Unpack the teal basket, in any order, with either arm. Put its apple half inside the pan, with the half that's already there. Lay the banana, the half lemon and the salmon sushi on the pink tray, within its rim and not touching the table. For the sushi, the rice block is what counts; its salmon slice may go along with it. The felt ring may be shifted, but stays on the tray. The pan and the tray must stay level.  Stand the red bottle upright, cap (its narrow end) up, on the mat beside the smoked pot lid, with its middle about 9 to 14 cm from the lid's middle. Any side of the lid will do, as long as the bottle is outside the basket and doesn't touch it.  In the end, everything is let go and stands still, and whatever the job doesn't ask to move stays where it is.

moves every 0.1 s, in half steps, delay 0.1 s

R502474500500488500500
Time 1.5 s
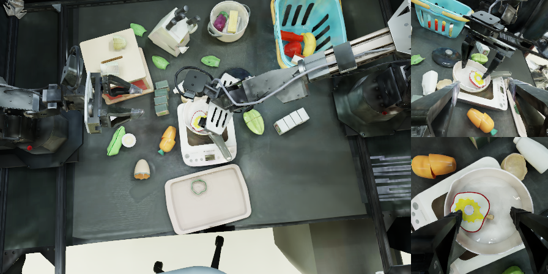C578 R497681307453588506532510594061 L463650304597521511519463409061

R506446503498478500500
R513412509496468504500
R514384521493466507500
R527382531491464509495
R541390536491464509495
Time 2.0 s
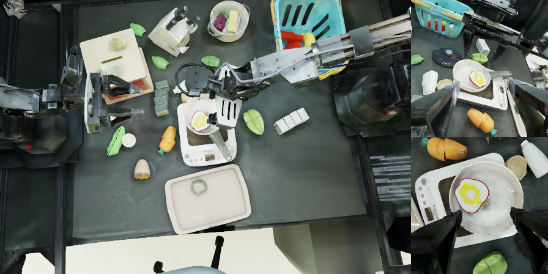C578 R501672307456589495507509599060 L463650304597521511519463409061

R550408541491468507495
R558430542491472505500
R557448535492476503500
R559454538494478503500
R565462540494478501500
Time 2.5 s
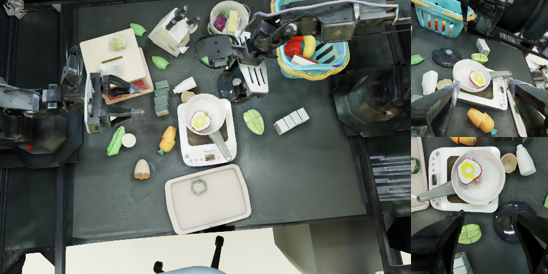C578 R514656316457588478477513597055 L463650304597521511519463409061

R557466535494482501500
R559472540496486502500
R563474538496484502500
R555478533496488502500
R557482535496488502500
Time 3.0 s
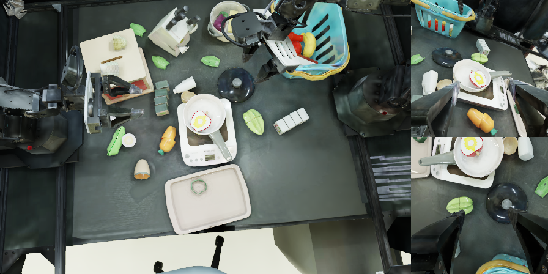C578 R527652325461587471463515592055 L463650304597521511519463409061

R563482536496484502500
R551484531496488502500
R553486533494488499500
R559488536494484499500
R548490526496488500500
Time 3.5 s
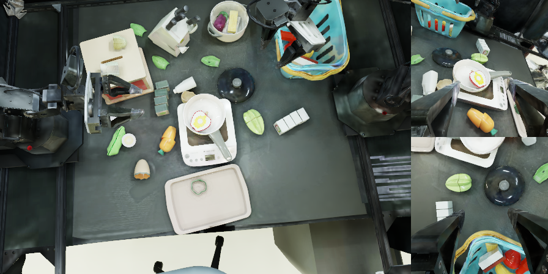C578 R538650331465587465452515586055 L463650304597521511519463409061

R549494531496486502495
R557496531494478501495
R548496528494484499500
R550506529494488499500
R550514529496486500500
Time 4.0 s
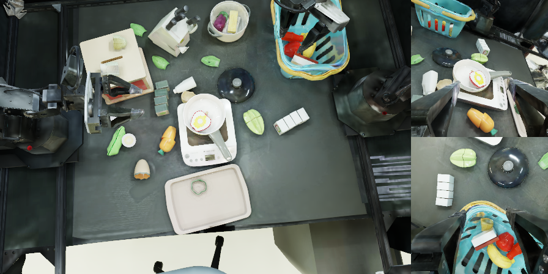C578 R549649339470586459440516578050 L463650304597521511519463409061

R548516528496490498500
R540524524
R531530515
R525530514
R521528512
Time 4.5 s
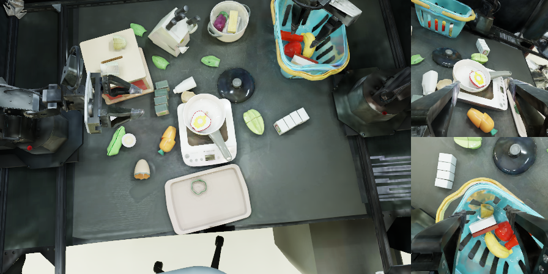C578 R557653344473586457435516574050 L463650304597521511519463409061

R517524510
R513520509
R510518505
R506518503
R506518503
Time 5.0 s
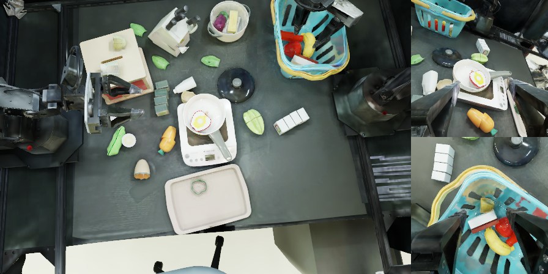C578 R561657346473586457435517574050 L463650304597521511519463409061

R506520503
R504516502
R502510500
R500506500
hold
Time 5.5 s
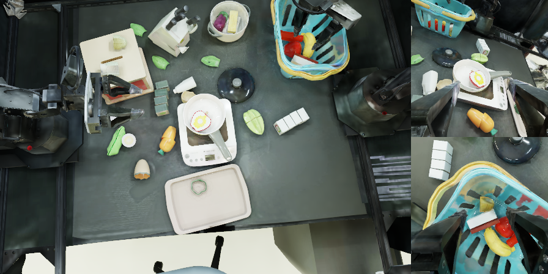C578 R561659346473587457435516574050 L463650304597521511519463409061

R502504500
hold
hold
hold
hold
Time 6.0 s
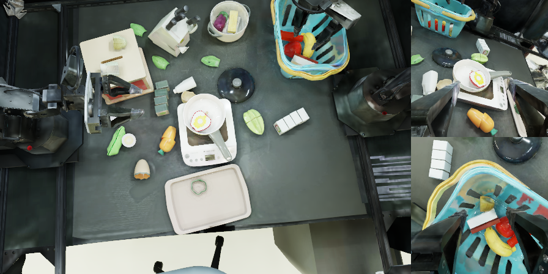C578 R561660346473586457436518574050 L463650304597521511519463409061

hold
hold
R502524498498500504500
R504546498497500506500
R506570501497502508500
R506580499497502508500
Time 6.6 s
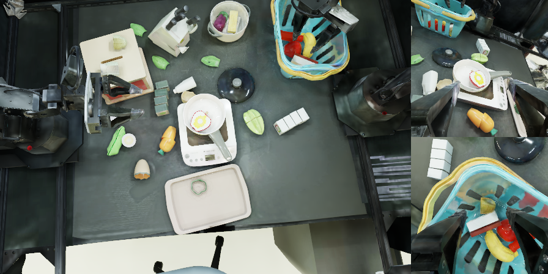C578 R562665346472585455435517574050 L463650304597521511519463409061

R504564498497502506500
R502562498498502504500
R502564498498502504500
R502550498
R502544498
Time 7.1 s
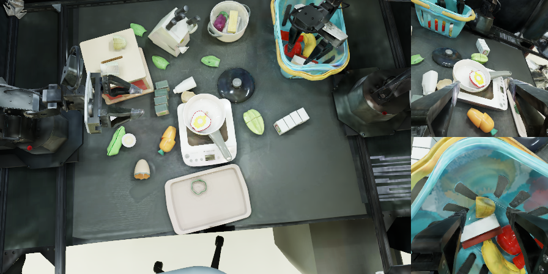C578 R562679346467583454434515574050 L463650304597521511519463409061

R500542498
R500534498
R498528496
R499526494
R497524492
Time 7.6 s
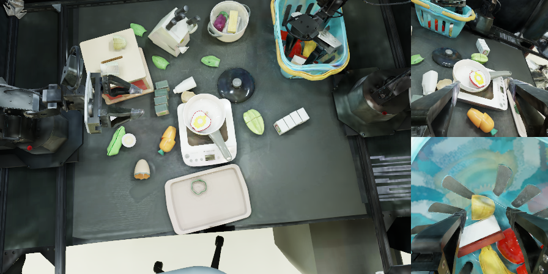C578 R562687346466582454436515575050 L463650304597521511519463409061

R499518492
R497516492
R497516490
R497516490
R497516490
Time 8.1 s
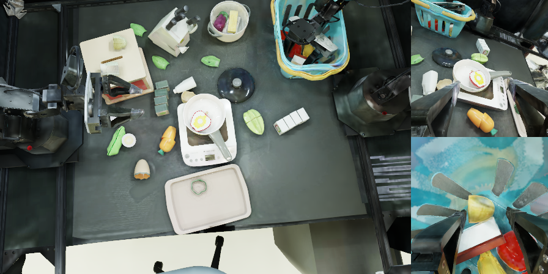C578 R562691345466582454436515575050 L463650304597521511519463409061

R499510490500496500460
R501504492500496500460
R501502494500496500463
R503502494500496498468
R503502494500496498468
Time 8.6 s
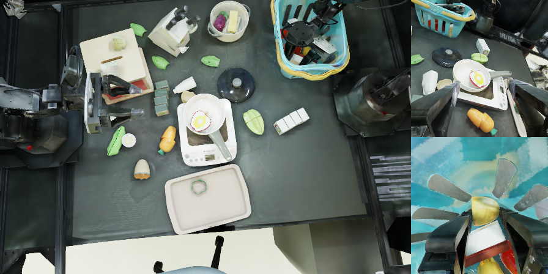C578 R561692345466582454436515575033 L463650304597521511519463409061

R503502494500496498469
R501502494
R501502494
R500502496
R500500496
R500502496
R500502496
R501502494
R500502496
hold
R500502496
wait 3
R500480498
R500458498
R498430502
R493412509
R493398511504512504490
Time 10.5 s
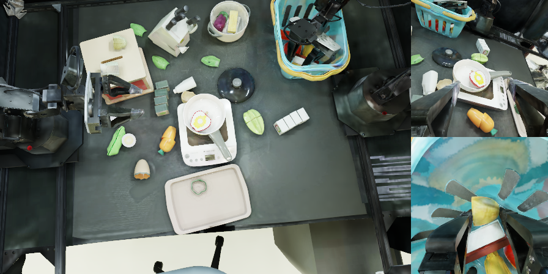C578 R562686343469582452434518573032 L463650304597521511519463409061

R493390511504522504490
R493390513506534505490
R493394515506542505490
R491416511506546505490
R487434507506548505490
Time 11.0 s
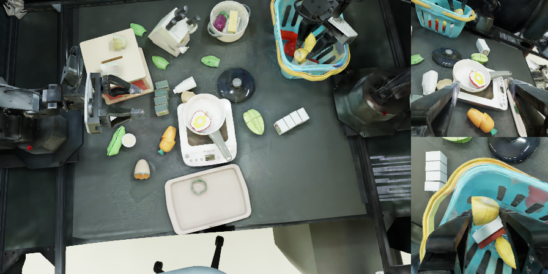C578 R562664343460583461453518587032 L463650304597521511519463409061

R480448496503550506490
R477456486503548506490
R471464469502546504490
R467466461504546504490
R462470452504546504490
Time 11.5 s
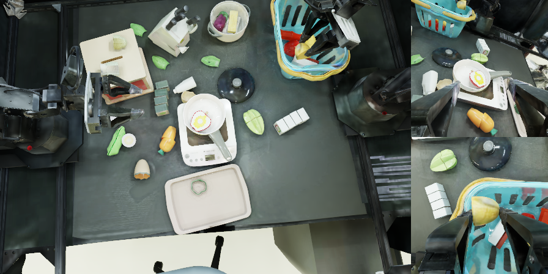C578 R559657340449583477485517597032 L463650304597521511519463409061

R459472444504546504490
R453476439506542505490
R452478437505536507490
R460482452505526507490
R460484452505524507490
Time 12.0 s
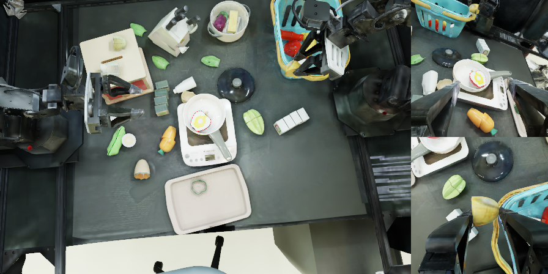C578 R551654325446584495519517597032 L463650304597521511519463409061

R456482450505528507490
R449478439507524507490
R444476437507522507490
R442476436505524507490
R443480439505524507490
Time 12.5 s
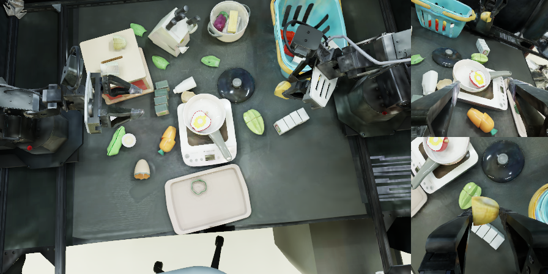C578 R545654312448585509540515590032 L463650304597521511519463409061

R444478437505528507490
R444480435503534506490
R454480450503526506490
R455482448503528506490
R451480441501534508490
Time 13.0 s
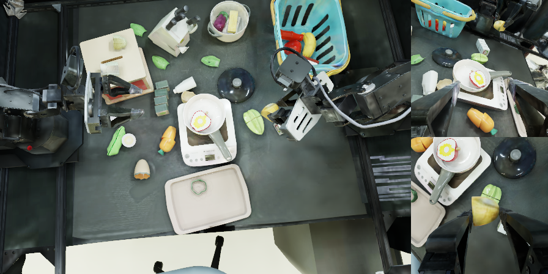C578 R536653299453585525562512577032 L463650304597521511519463409061

R456480450501526508490
R457482446499526506490
R451484441499534506490
R457486446499528506490
R457490442499528506490
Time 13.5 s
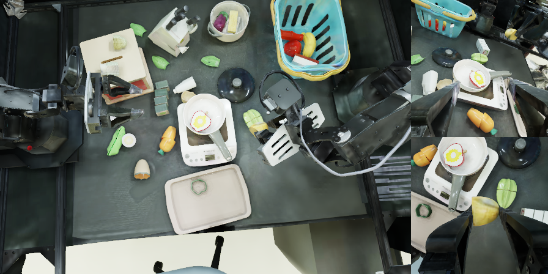C578 R530654288459584536577511562032 L463650304597521511519463409061

R453492439499536508490
R460490452499530506490
R461496448499530506490
R455500442497538508490
R466498455497528506490
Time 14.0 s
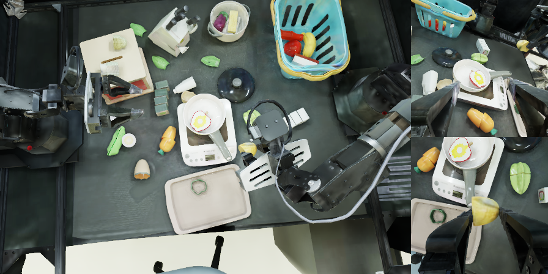C578 R522657275470583547591511539032 L463650304597521511519463409061

R466504455497516506490
R461510448495508508490
R459514446495508508490
R461520444497504506490
R461528446497502506490
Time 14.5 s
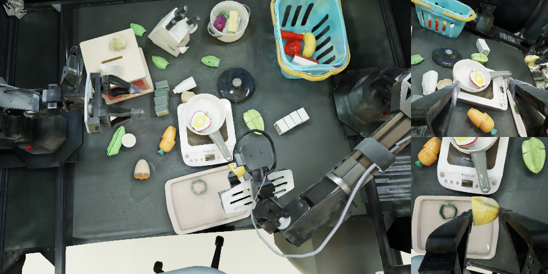C578 R517663265474583550594510532032 L463650304597521511519463409061

R459534446495502508490
R467516461495502508490
R467518461495502508490
R464524456495500508490
R462536452495500508490
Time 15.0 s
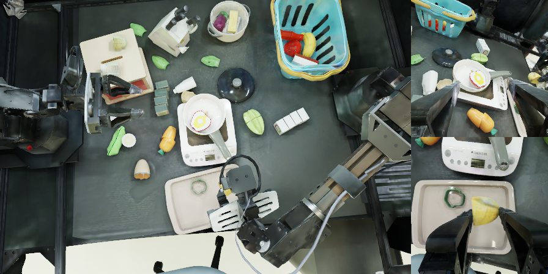C578 R511675255475583550594509532032 L463650304597521511519463409061

R471518463495500508490
R469518467495502510490
R469518465493502509490
R469520467495502508490
R473504471495500508490
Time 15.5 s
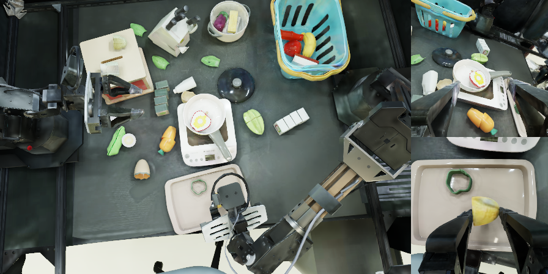C578 R508686249475583550594509532032 L463650304597521511519463409061

R478500480495500508490
R481498486493502507490
R483496490493502507490
R483492490495502510490
R483486492495500510490
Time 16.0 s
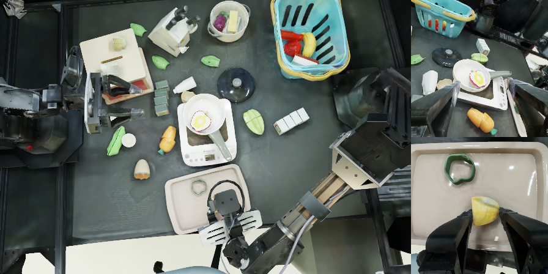C578 R506692246475583550594509532032 L463650304597521511519463409061

R483488492495500508490
R485492493495500508490
R489498493495500506490
R489500493493500505490
R491500493496500504490
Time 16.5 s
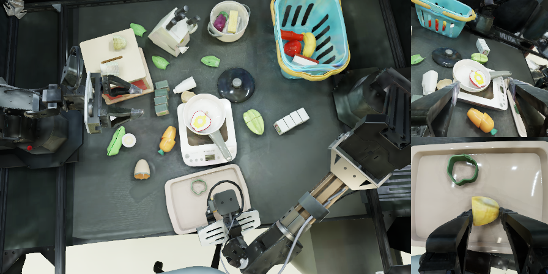C578 R505693246473582551594511531032 L463650304597521511519463409061

R493496493496500504490
R493498493
R493498493496500504490
R493498493
R493498493
R493498493
R493498493
R493498493
R493498493
R493498493
R493498493
R493498493
R493498493496498504515
R493498493496498504515
R493498493496500502513
R497494494
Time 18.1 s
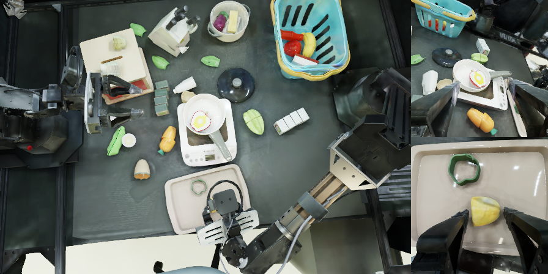C578 R504694246472582550594513531045 L463650304597521511519463409061

R497490492
R499490490
R499490492
R498466496
R500440496
R507414509498514502500
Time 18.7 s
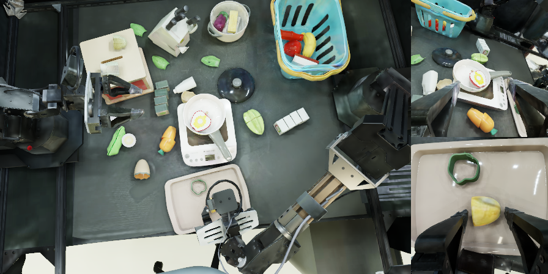C578 R505693246475583550595510531046 L463650304597521511519463409061

R512388519496528504500
R509386533495540506500
R508396539496548504500
R510412549496552504500
R510424561496554504500
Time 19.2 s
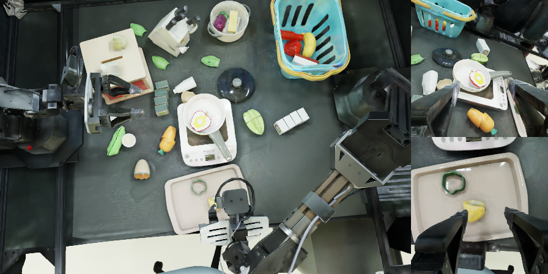C578 R510679248487583554599508511046 L463650304597521511519463409061

R520432570496552502500
R527428577496550504500
R518444562498536504500
R522454562498532502500
R530456569498534502500
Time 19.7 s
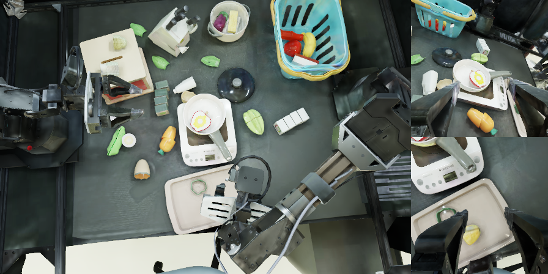C578 R517670258506584554597507478046 L463650304597521511519463409061

R535452582498538502500
R536454586498538502500
R538460588498534502500
R540462588498534502500
R542464586498536502500
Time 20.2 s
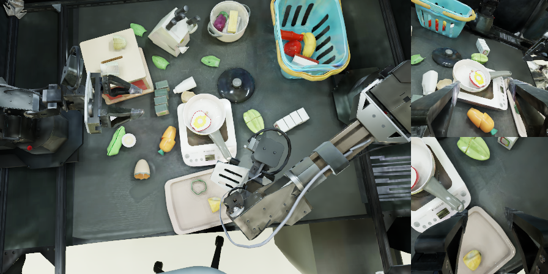C578 R525665271518585550591505458046 L463650304597521511519463409061

R544468586498538502500
R534474569500530502500
R534476571500532502500
R539476574498538500500
R536478570498534500500
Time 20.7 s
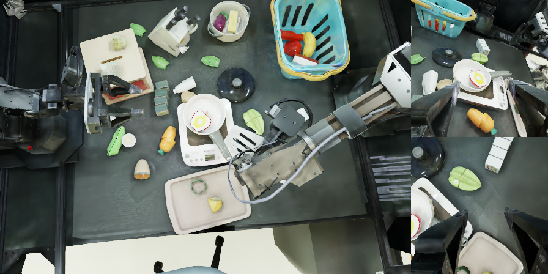C578 R533661284529586543579504439046 L463650304597521511519463409061

R535478574500538500500
R543478576500540500500
R538480566498534500500
R540480572498536500500
R545480574498540500500
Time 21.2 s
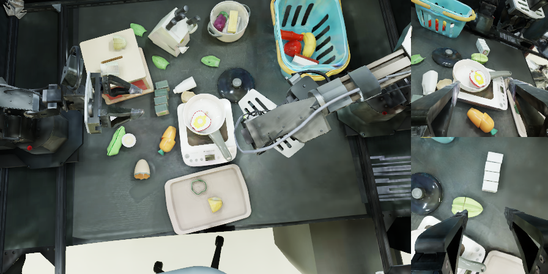C578 R541657296538586533563502422046 L463650304597521511519463409061

R538482568500536500500
R540484568500536500505
R548484571500538500505
R542486564500536498500
R542484568498538498500
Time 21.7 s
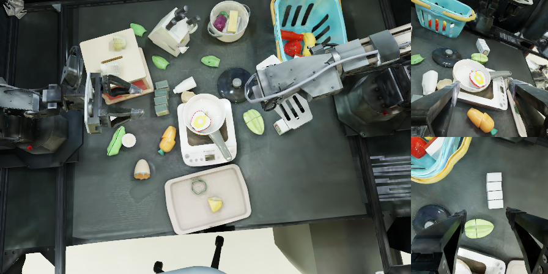C578 R549654308544587521542500409050 L463650304597521511519463409061

R548486571498540498500
R543488560500534498500
R545488560500536498500
R548486565498538498500
R539488554500530498500
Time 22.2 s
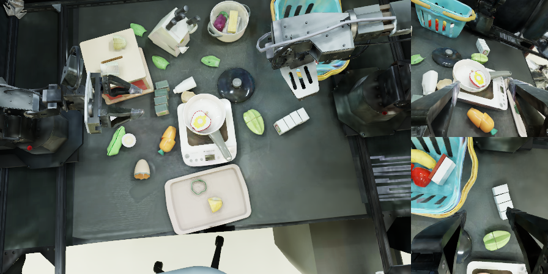C578 R556651319547588508521498402050 L463650304597521511519463409061

R539490556500532498500
R545490556498534496500
R550496567498542498500
R552504569498544498500
R548526563496544498500
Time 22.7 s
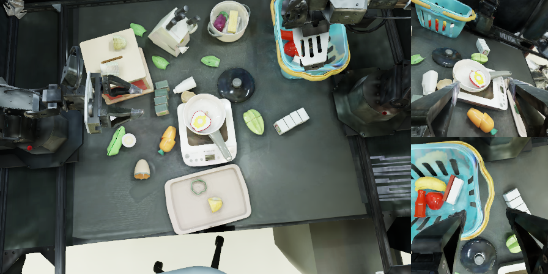C578 R564649333546588494494496400050 L463650304597521511519463409061

R545544558496546498500
R543560552496546498500
R540568546496546500500
R531558535496538498500
R531558533496536496500
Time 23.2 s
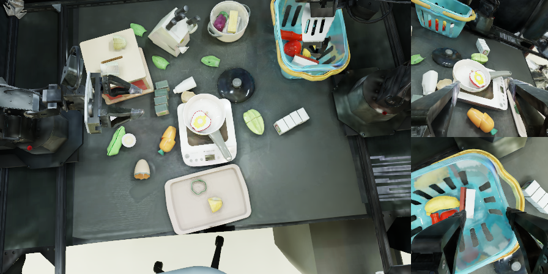C578 R570658342540589480468493406050 L463650304597521511519463409061

R529560531496534496500
R531558529496534496500
R524542520496524496500
R521536514496518496500
R519536510496514496500
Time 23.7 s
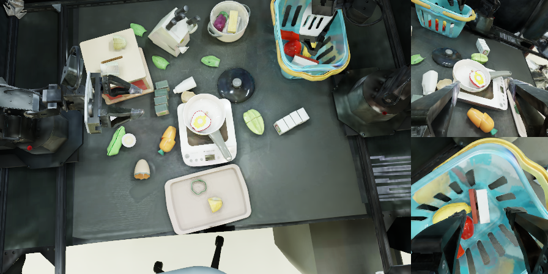C578 R573667348535590472451492413050 L463650304597521511519463409061

R519536508497514494500
R519532508497514494500
R518528506497512494500
R518526504497510494500
R516526501497508494500
